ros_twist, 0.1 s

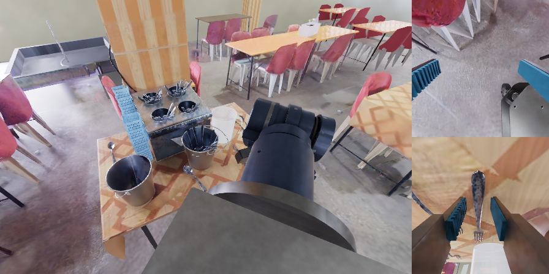R 169 -713 26, 24 -28 -93, 73 68 -1, 30. L 334 420 34, 53 0 -85, 0 -100 0, 92. Base. Head -66 42. Camera 104 -71 764, 31 -67 -67, -91 -41 -1

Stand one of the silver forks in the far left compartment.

right_twist: {linear: {x: 0.004, y: -0.007, z: -0.007}, angular: {x: -0.02, y: -0.02, z: -0.01}}
right_gripper: {position: 0.028}
left_twist: {linear: {x: 0.000, y: 0.000, z: 0.000}, angular: {x: 0.00, y: 0.00, z: 0.00}}
left_gripper: {position: 0.092}
cmd_vel: {linear: {x: 0.000, y: 0.000}, angular: {z: 0.00}}
head: {pan: 0.00, tilt: 0.00}
